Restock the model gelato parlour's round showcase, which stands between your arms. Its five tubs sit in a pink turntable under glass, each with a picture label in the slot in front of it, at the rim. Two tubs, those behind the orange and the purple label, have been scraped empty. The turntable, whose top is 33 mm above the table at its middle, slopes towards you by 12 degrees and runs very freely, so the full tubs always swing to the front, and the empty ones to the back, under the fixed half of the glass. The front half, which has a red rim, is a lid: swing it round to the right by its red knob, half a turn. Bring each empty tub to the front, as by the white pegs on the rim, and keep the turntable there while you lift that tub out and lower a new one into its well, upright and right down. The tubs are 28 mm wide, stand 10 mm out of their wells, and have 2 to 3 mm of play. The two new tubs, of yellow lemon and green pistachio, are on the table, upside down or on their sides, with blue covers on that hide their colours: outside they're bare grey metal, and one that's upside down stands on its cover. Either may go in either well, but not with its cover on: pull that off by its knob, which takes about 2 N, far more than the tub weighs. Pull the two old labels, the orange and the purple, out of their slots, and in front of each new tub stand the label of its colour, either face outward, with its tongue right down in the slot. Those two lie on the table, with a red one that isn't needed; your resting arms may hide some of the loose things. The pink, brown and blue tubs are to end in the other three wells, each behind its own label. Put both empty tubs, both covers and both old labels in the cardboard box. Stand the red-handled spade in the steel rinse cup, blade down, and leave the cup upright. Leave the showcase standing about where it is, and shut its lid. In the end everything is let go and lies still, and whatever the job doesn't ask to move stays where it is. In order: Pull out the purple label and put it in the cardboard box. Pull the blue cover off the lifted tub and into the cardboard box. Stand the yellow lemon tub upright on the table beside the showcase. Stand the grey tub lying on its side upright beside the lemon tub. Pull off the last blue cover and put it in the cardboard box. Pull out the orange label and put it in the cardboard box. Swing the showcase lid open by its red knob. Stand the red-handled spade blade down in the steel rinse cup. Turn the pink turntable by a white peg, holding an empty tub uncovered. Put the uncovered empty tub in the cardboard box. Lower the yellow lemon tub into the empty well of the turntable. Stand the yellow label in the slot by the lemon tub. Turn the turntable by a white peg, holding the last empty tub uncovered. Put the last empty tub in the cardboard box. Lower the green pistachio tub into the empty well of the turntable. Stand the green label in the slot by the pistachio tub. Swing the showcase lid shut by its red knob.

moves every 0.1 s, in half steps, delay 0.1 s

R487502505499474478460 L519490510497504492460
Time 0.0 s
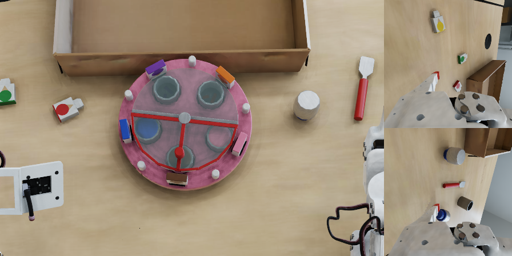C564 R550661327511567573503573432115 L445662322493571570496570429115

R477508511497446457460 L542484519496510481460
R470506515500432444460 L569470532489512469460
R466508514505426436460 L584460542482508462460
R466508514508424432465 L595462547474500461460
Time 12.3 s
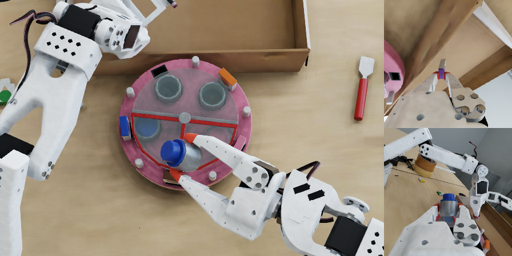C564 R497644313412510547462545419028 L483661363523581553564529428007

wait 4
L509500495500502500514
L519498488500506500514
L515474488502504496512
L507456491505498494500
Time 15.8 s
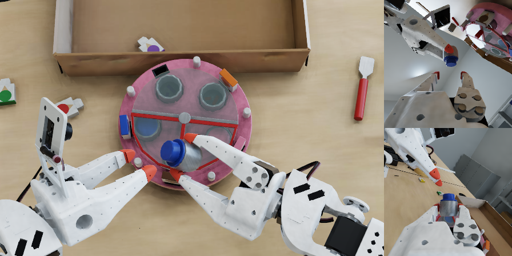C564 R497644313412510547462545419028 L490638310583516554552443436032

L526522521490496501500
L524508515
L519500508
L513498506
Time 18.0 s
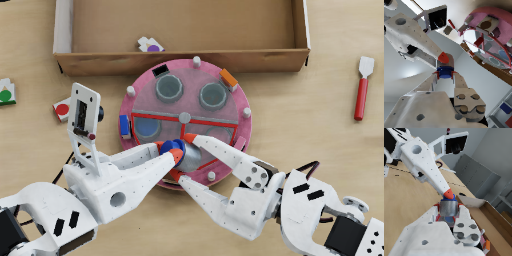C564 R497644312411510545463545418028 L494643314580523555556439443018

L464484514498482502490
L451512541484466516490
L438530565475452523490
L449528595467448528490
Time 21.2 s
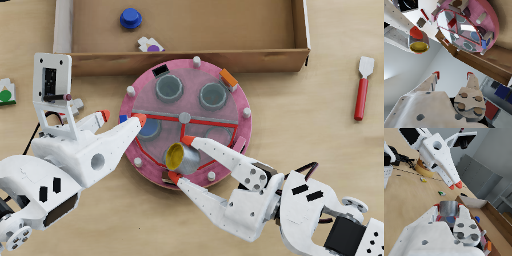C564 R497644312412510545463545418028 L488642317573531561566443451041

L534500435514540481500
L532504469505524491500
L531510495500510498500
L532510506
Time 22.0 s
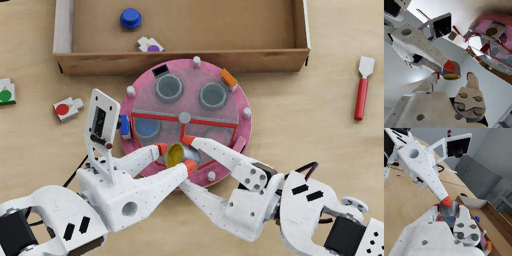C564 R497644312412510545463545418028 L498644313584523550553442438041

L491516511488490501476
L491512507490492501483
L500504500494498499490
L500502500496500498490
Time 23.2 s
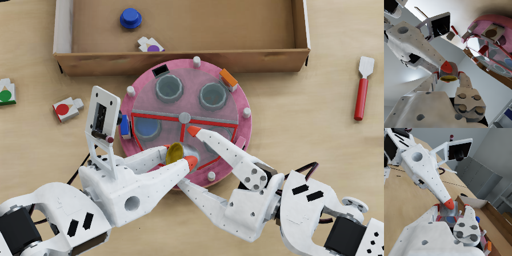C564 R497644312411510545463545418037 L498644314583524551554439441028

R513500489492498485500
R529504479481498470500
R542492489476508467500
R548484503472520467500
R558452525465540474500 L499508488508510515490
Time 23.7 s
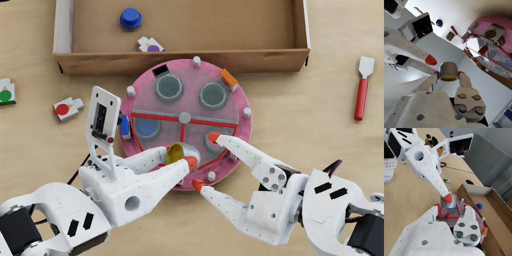C564 R505641310419535547468539414037 L498645314583524551554439442028

R566430538458558479500 L497516477514518532490
R580430543457578491500 L487544472517528558490
R590446542458590497500 L482560468518538574490
R596470539465598508500 L480564467515544578490
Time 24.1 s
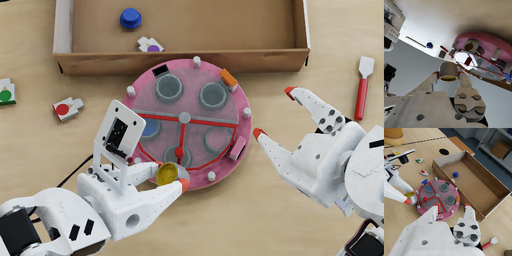C564 R524626320460559569421516440037 L494656309571557540562474426028

R598490537472602515500 L480562467511550576490
R601506534474604517500 L483554472507542559490
R601514534475602521500 L486546478503534543490
R597542533467594522500 L495534489504520521490
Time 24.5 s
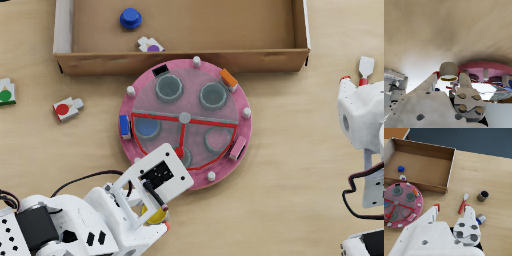C564 R545627327505569572400498509037 L491667305553581526546499411028

R591568533459586525500 L502528496504510504490
R573598527449568526500 L504516496502506500490
R558618521441554525500 L502504496
R547614513445542524500 L502498496
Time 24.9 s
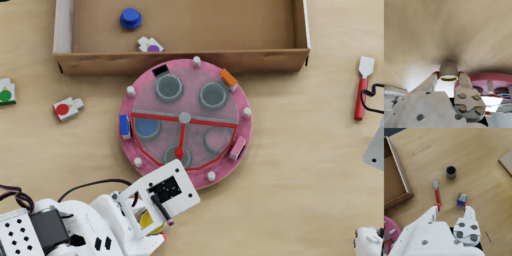C564 R560645333518591538416494554037 L490670305552582526545500411028

R543600511453536521500 L502500496
R531572508466528514500 L504500496
R520552504475518511500 L504498496
R510524503489510505500 L502500496
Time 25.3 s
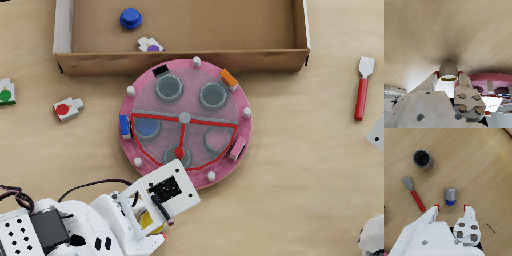C564 R565658335513598515426500568037 L490670305552582526545500411028

R504512500496504502500 L502500496
L502500496
L502500496
R500504498 L502500496
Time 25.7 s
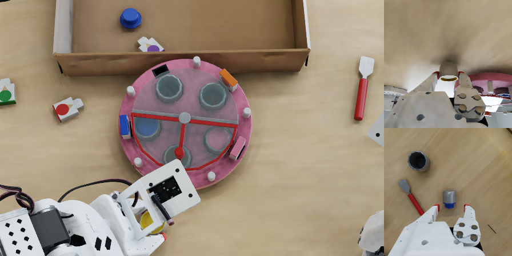C564 R565659335513598514427500569037 L491670305552582525544500410028

L502500496
hold
hold
hold
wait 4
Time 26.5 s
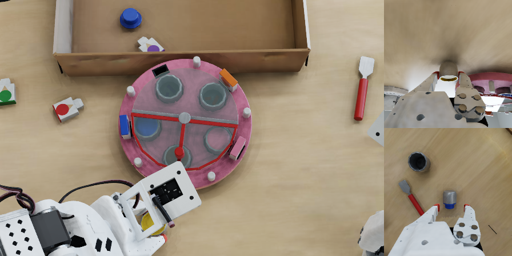C564 R565659335513598514428500569037 L491670304552582525544500410028

R502526500498500502500 L502500498500502500514
R504552502 L503500494500504500510
R504556498494502501500 L497476494502502498508
R502546498 L493452495
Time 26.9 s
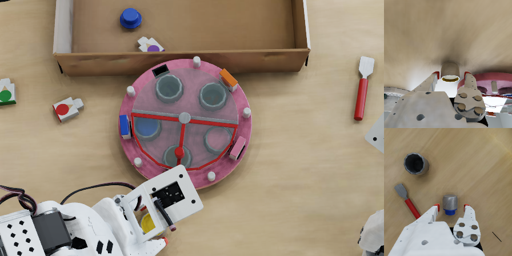C564 R566666336513598514428500569037 L490669303551583523542500409037

R502530500 L497432510497484490495
R502520500 L498426520491470487495
R502506498500496500480 L505404529488460481500
R505500494500494498480 L512390536487454476500
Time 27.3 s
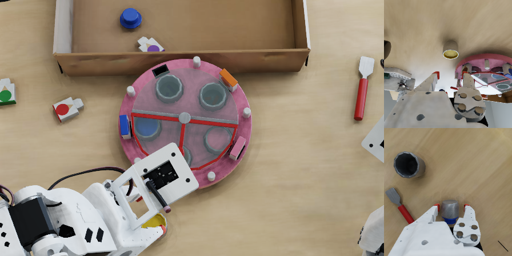C564 R567671336513598513429500570030 L491650306556578528556490418033

R504498496500496498486 L512396534489458477500
R500498500500498500491 L509410529490464479500
R490480501500490498491 L505436523492474483500
R482460498498482498491 L504456517493480489500
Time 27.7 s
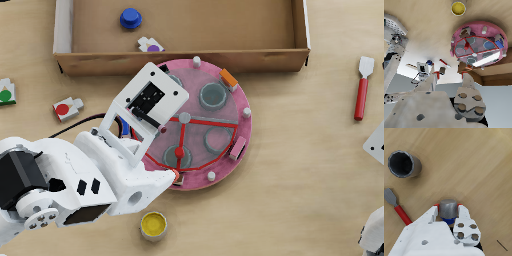C564 R567669335513598512428501569027 L494634310560572534568476431033

R466462494505444491490 L499480510496488496500
R455474493512410481490 L495494507498494498500
R445482486513394477490 L493500505
R443478485513392475490 L495500506
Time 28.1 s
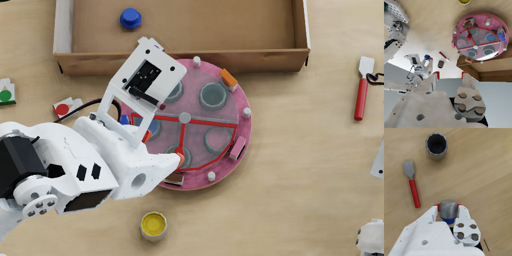C564 R559664333513596525403507524027 L494632310560572535569475433033

R442480479511392473490 L495500506
R442482475509392471490 L493500505
R444484478512392469490 L495500506
R444482480516392468490 L496500504
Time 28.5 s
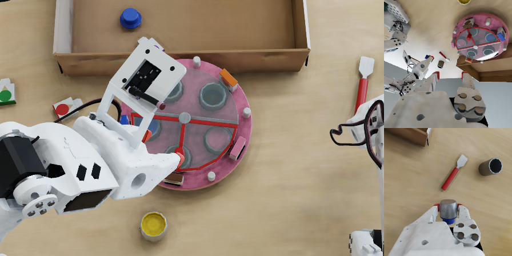C564 R547660330506590542418529450027 L494632310560572535569475433033

R444482480518394468490 L496500504
R446482480520396466490 L493500505
R446482480524396465490 L493500505
R444482480528396465490 L495500506
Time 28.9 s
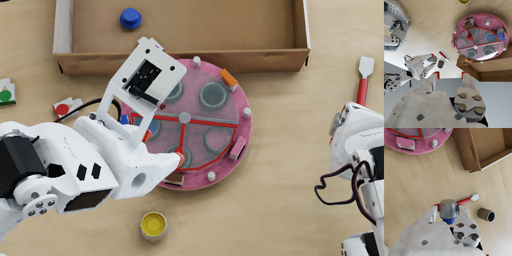C564 R536656326491583555483553417027 L494632310560572535569475433033

R442480481532398465490 L496500504
R442476483540400464490 L493500505
R442476481544402465490 L493500505
R440476479546404465490 L495500506
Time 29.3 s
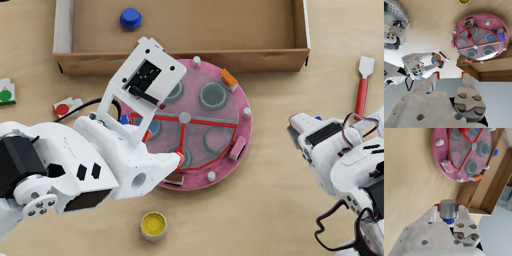C564 R525652322469574560553566447027 L494632310560572535569475433033

R440478479552406466490 L495500506
R440476479558408468490 L496500504
R438478477560412469490 L496500504
R436480477564414469490 L495500506
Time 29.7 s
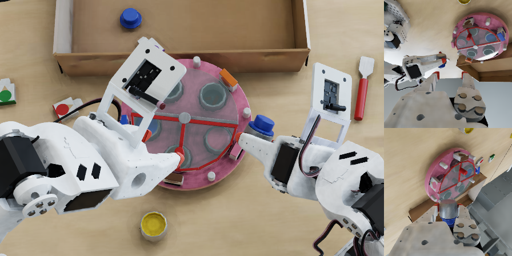C564 R511647318442557558581551530027 L494632310560572535569475433033

R436482475570418470490 L493500505
R436482475574424472490 L493500505
R450480480560442483490 L496500504
R463482486546460489490 L496500504
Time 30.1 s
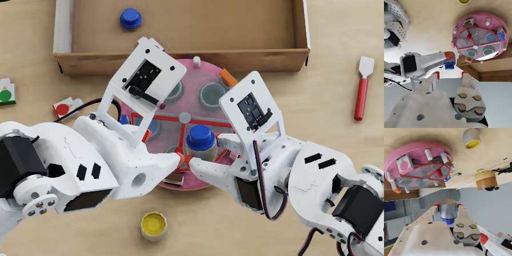C564 R500644315427545551562515577027 L494632310560572535569475433033

R481490492525478495490 L493500505
R493494495508492499490 L495500506
R496494496 L496500504
R496492496 L496500504
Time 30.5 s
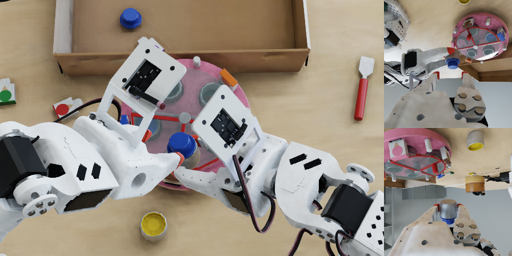C564 R498644314424544549556505583027 L494632310560572535569475433033

R496494498 L495500506
R498494498 L493500505
R498494498 L494500503
R496494498 L496500504
R498496498 L496500504
R498494498 L493500505
R496494498 L493502505
R498494498 L496500504
R498494498 L496500504
R496494498 L502512514498490498500
R498494498 L509526523496486498500
R498494498 L511528523496488498500
R498494498 L510524517496492500500
R498496496 L507516513498494500500
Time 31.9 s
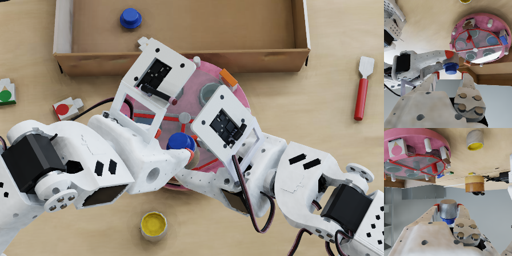C564 R498644314424544549556505583027 L497637313559572536572473436033

R498494498 L503512512498494500500
R496496498 L494504513498490498476
R496496498 L486498515500488496476
R498494496 L489498511500490496484
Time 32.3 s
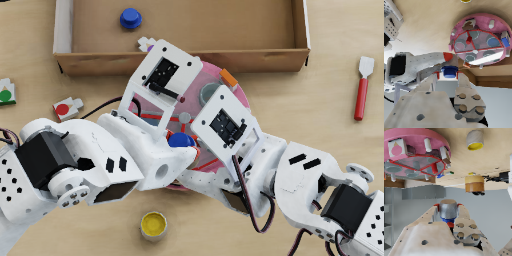C564 R498644314424544549556505583027 L496639315557573538575473439018

R498494496 L496498504500496498492
R498496498 L496498504500496498492
R498496498 L496498504500496498492
R498496498 L498498502
R498496498
R498496498 L496498504
R498496498 L496498504
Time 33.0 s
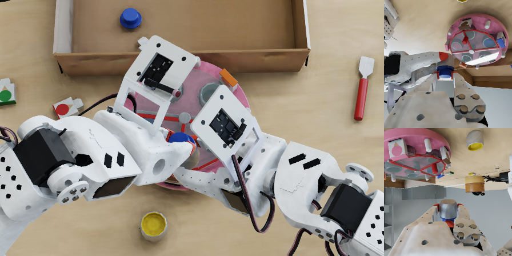C564 R498644314424544549556505583027 L496639315557573538575473439018

R498496496 L496498504
R498496498 L498498504
R498496498 L498498502
R498496498 L498498502
R498496498 L496498504
R498496498 L493492505498494500490
R498498498 L491486505496494504490
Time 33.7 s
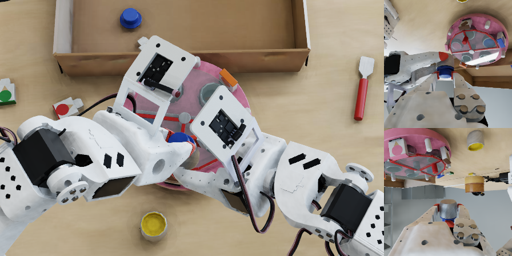C564 R498643314424543549556505583027 L496639315557573538575473439018

L489480511498490502490
L486478517500488498490
L480492534500478498490
L476506552500470498490
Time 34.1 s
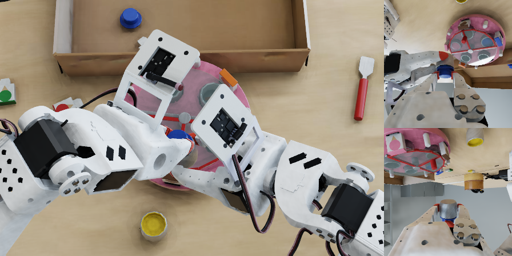C564 R498642314423541549556505583027 L496637316554575537576474440017

R506528485495494489490 L456522590498452502490
R510550469494486485490 L434532623496436504490
R510580449490476479490 L411544665495420507490
R509606435487468470490 L383556714493398509490
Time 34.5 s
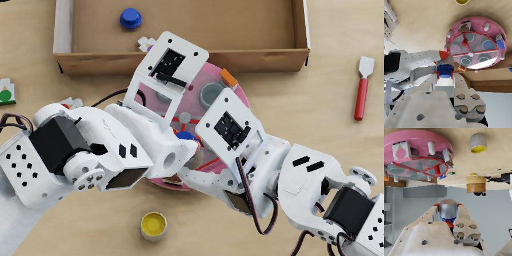C564 R499649311423546545552503585027 L496640318550578537579475445017

R509606441487470470490 L367580747486388513490
R509566471496484485490 L400598672476430515490
R506552483497490492490 L442580600485462506490
R505542494498498496490 L471576557489482505490
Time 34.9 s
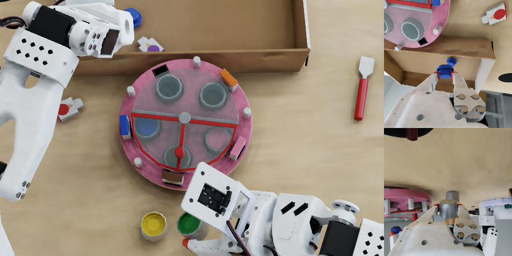C564 R501668302427562528538502593027 L477658356518586547598481497018

R500522500 L480564532490488503490
R500508500 L486546519492492501490
L491518509
L491502507
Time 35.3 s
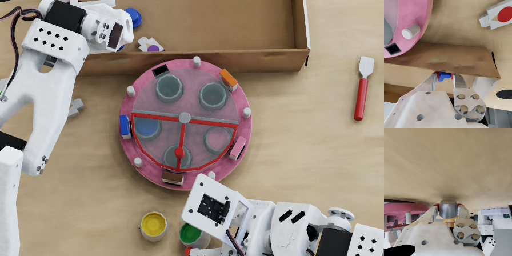C564 R501671301428564528538502593027 L476666359515589543599483501018

L491496505
L489496505502494498490
L489496505502494498490
L491496505
L491496505
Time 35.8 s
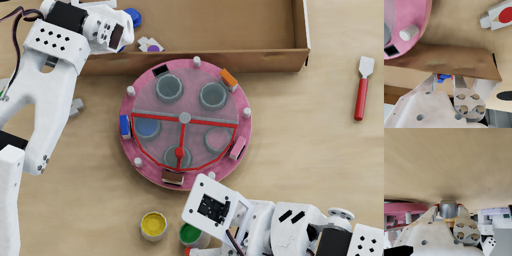C564 R501671301428563528538502593027 L476666359515589543599483501018

L489496505
L489498505
L489496505502494498490
L491496505
L489496507502494498490
L489496505
R503498508500504500514 L498496502500498500514
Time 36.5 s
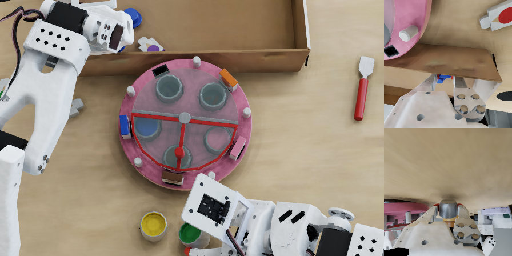C564 R501671301428563528538502593027 L476667359515589543599483501018

R506500515500510500511 L506496497498502500514
R515478508500508498509 L496468500506500499511
R520454500 L479444504512498499500
R517442530503518492481 L462442484506520515500
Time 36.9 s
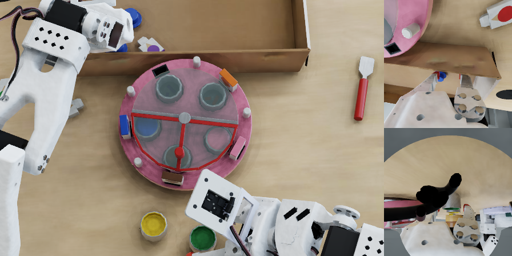C564 R503664303429563532542501591034 L475660358516588545599485495030

R519450563501534478481 L446454462501540528500
R521454595496544463487 L419468432495560544500
R521450617494548461500 L403472414490578551500
R520472621490542463500 L396484406484580551500
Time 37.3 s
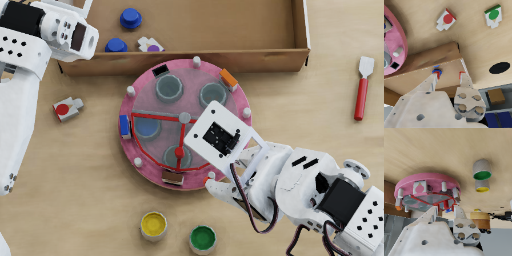C564 R507653323457576549567491574019 L459653345506593537583516446030

R519492617486532466500 L396496404481578546500
R515504584485520476500 L398514402476568537500
R510504555488512485500 L402526404475560529500
R507502527493504491500 L417544420477544522500
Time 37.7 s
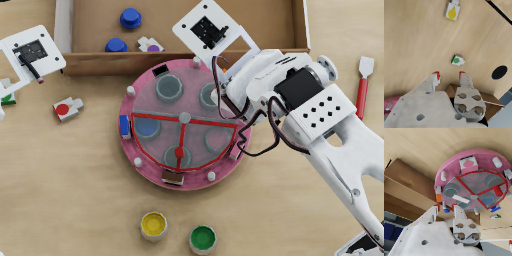C564 R509653339475584547575486565019 L441656328495597523541523412030

R505504507496502496500 L431554436483530512500
R504504498 L453544456489516507500
R506504499 L469528470494506503500
R504502498 L481512486
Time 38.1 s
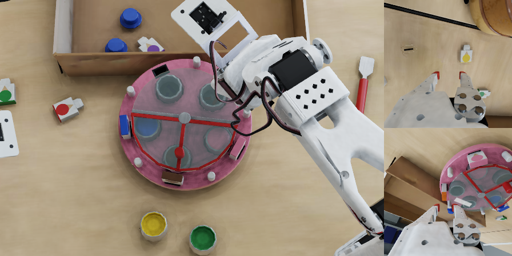C564 R509653340475585547575485565019 L431665318492599511524513404030

R504504498 L491504495
R504504498 L494500499
R504502498 L494498499
R504502498 L496498500
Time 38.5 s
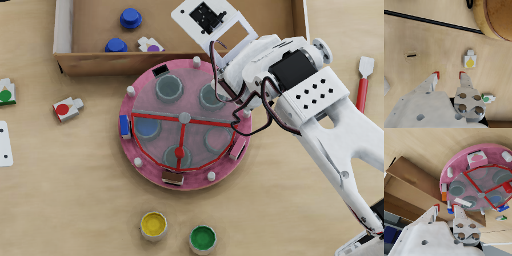C564 R509653340475585547575485565019 L431666317492599511524512404030

R506504499 L496498500
R504502498 L494498499
R504502498 L494498499
R504504498 L496498500
R504502498 L496498500
R504502500 L494498499
R506504499 L494498499
R504504498 L494498497
R504502498 L496498500
R506518503 L486502519
R507534507500502498500 L476506535
R507532507 L473512543
R508522503 L473514541500496500500
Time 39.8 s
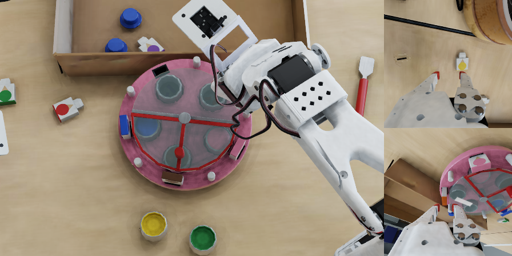C564 R509657341475584548575485564019 L428667323492599512524513404030

R498510496498500500481 L483522524
R489502489498500504481 L489526507500498500500
R491500491498500504490 L494522499
R496504496498500500494 L494516497
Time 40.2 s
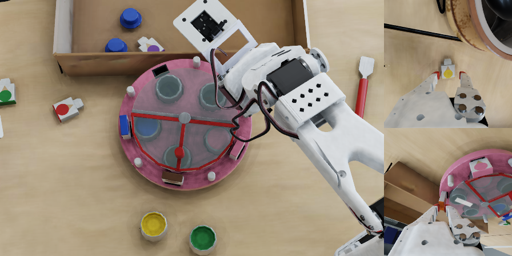C564 R509658341475584548575485564007 L426671327492599512524513404030

R499494492496500498494 L498506504500498500482
R499482488496498498494 L501500510502502500482
R506474497494504497494 L501500508502502500487
R509466507496508498494 L498500504502498500492
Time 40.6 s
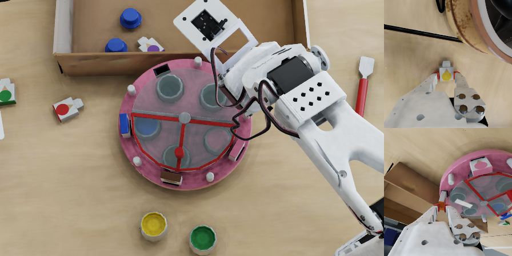C564 R509655340476585547575486564007 L426672328492599511524513404021

R510462535498514498494 L500480500502502500492
R510462555498516498494 L500460496500508502492
R509490563502516500494 L510466481494544503490
R505518561506514503494 L517478472491576505490
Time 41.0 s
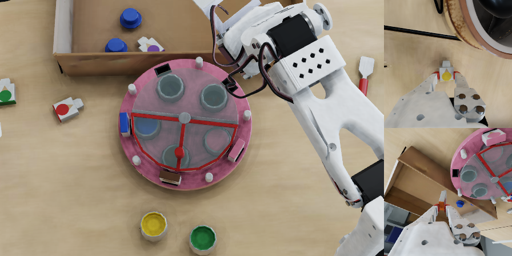C564 R510649350480584550580485557007 L427667326492599511500511401021

R508556553500512500494 L519486478489592507490
R511576548500510500494 L515490490489598505490
R510570533496508498494 L505500513489598505490
R508552521494506497494 L496510532488598503490
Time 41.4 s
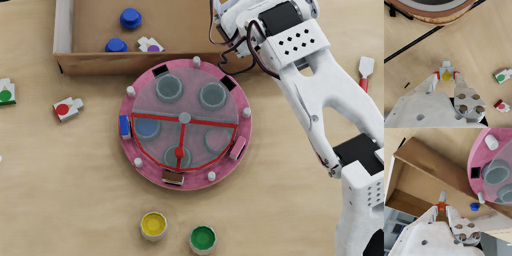C564 R511660359482584552583485554007 L430665325494599508439502420021

R505524511 L493516540488586501490
R506508503 L491516539492574499490
R504500502 L493520523496542500490
R504502502 L497526510500516500490
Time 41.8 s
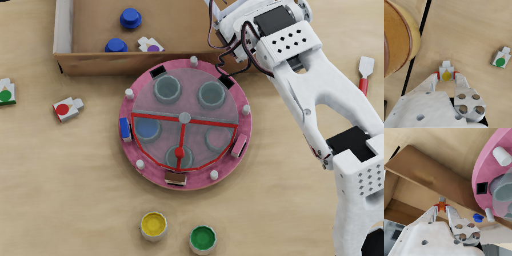C564 R511663360483584551583485553007 L429669331496600502408497461021

R504502500 L500518504
R504500500 L500506500
R506500503
R506500503
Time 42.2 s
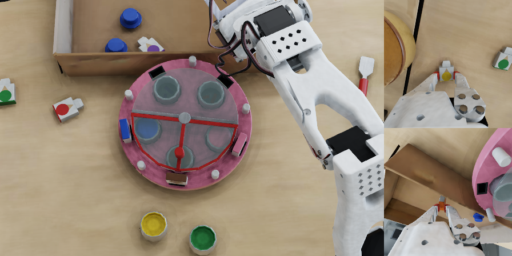C564 R511663360483584551583485553007 L429671332496600503407497464021

R506502501
R504502500
R506500501
R506502501
R506500501
R504502500
R506502501
R504502500
R506500501
R508500501498504500514 L492500497502494500514
R512500501496506500514 L485500494502490500512
R512480499496506500512 L498476498502492500509
R508460499 L510452501504490500500
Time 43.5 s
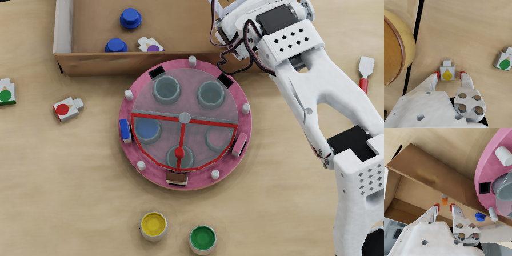C564 R511661360483584552584485552019 L429671332496600503407497463031

R526464485494516501500 L535450496512474501489
R548476471490526503500 L551462490520458500489
R578488451481542506500 L582462473523446495492
R596498436477556507500 L599456463528436485500
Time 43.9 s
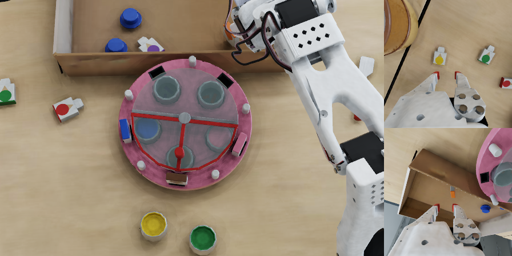C564 R520655356489586550592490537020 L439661330494599515423505436021

R602518433477564509500 L609454464529440475500
R600534435481566510500 L611458464524446463500
R591544442483562508500 L618470475520448450500
R578546449487558509500 L623484484513450439500
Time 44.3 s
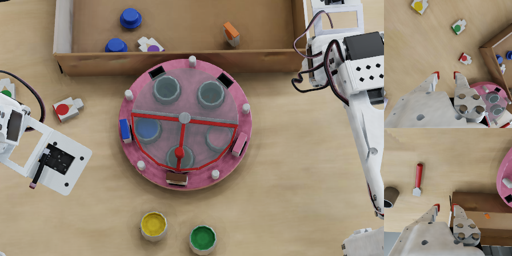C564 R540660343504592539600498493020 L462653324510594534463535414021

R555538460489544507500 L624502490500446434500
R537526472494532503500 L622514488486444432500
R519512488498516502500 L606514490477448439500
R507504495498506500500 L589510492474454447500
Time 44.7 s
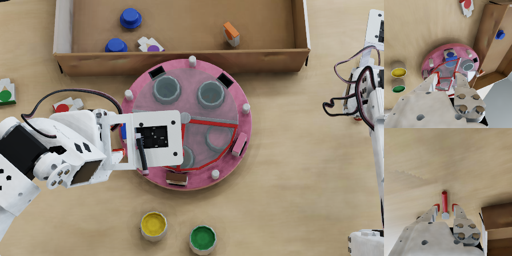C564 R548666337509594533596500471020 L487653322539583540520535408021

L565506495480466462500
L547508495485478474500
L520518504491484487500
L499530512496490498500
